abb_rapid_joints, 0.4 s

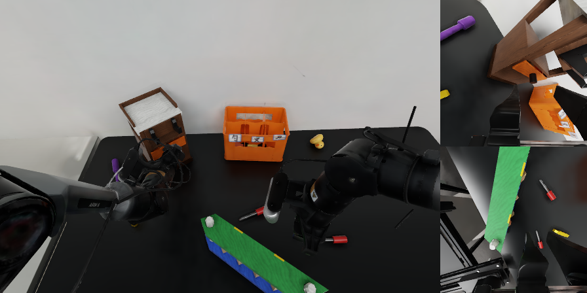R joints 41 88 -55 4 55 -33, 208 -105 156, -1 12 -99, 94 -35 -5, 29. L joints -25 107 -39 -41 -39 -38, 419 195 129, 87 1 -50, 41 -57 71, 67. Camera 27 36 628, 65 3 -76, -1 -100 -4
T_ROB_R: MoveAbsJ [40.8,87.6,-54.6,4.1,54.9,-32.7], vmax, fine, tool0;
T_ROB_R: g_MoveTo 29.3;
T_ROB_L: MoveAbsJ [-24.8,106.8,-38.6,-40.7,-38.7,-38.4], vmax, fine, tool0;
T_ROB_L: g_MoveTo 67.3;

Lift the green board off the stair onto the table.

T_ROB_R: MoveAbsJ [54.4,88.0,-58.7,-1.9,55.6,-6.0], vmax, fine, tool0;
T_ROB_R: g_MoveTo 29.6;
T_ROB_L: g_MoveTo 68.2;
